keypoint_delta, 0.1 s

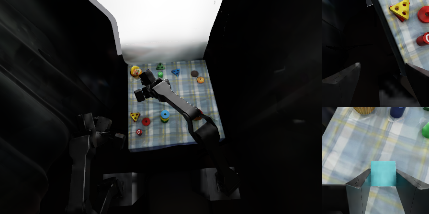R -63 828 437, -22 85 48, 92 0 40, 27. L -241 764 178, 12 91 39, 96 0 -29, 59. Camera 875, -1 93 38, 100 1 0

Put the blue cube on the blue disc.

R502497498503499501493499497 L500500500496500501504501498
